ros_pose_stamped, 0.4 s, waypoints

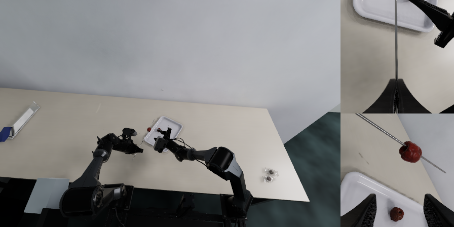R 341 138 108, 66 69 -31, 66 -33 67, 53. L 216 237 141, 25 -39 -89, -28 -91 32, 1. Camera -116 30 919, 62 4 -79, 7 -100 1
right_pose: {position: {x: 0.3412, y: 0.1383, z: 0.1084}, orientation: {x: -0.567, y: -0.577, z: -0.588, w: 0.008}}
right_gripper: {position: 0.0532}
left_pose: {position: {x: 0.2161, y: 0.2368, z: 0.1414}, orientation: {x: 0.965, y: -0.115, z: 0.152, w: 0.182}}
left_gripper: {position: 0.0011}

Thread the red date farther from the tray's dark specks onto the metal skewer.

right_pose: {position: {x: 0.3407, y: 0.1070, z: 0.0764}, orientation: {x: -0.734, y: -0.459, z: -0.480, w: 0.144}}
right_gripper: {position: 0.0539}
left_pose: {position: {x: 0.2161, y: 0.2366, z: 0.1414}, orientation: {x: 0.965, y: -0.115, z: 0.152, w: 0.182}}
left_gripper: {position: 0.0000}
